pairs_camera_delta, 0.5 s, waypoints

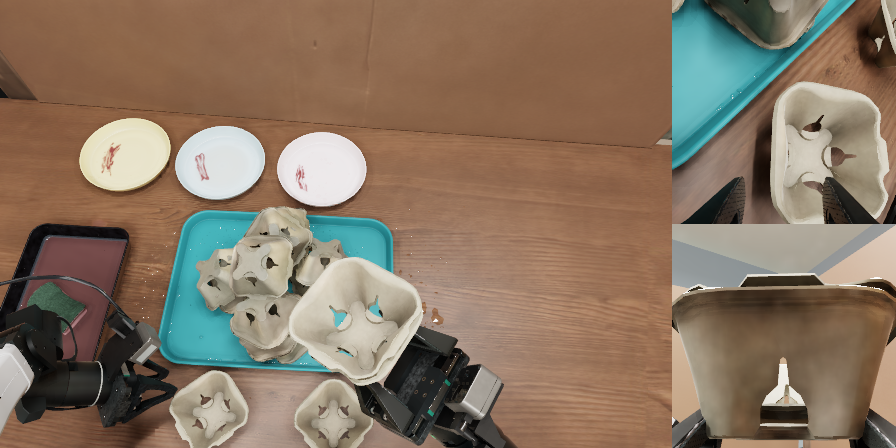R 36 116 473, -66 -68 -32, 57 -73 38, 60. L -258 240 727, 70 22 68, 55 45 -70, 37. Camera 847, 2 -47 -88

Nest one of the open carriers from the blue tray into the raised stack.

R: position x=+0 y=+0 z=+0 rotation rx=+0.0 ry=+0.0 rz=+0.1 grip=-5 | L: position x=+25 y=+14 z=+30 rotation rx=-0.8 ry=-0.4 rz=+0.0 grip=+1
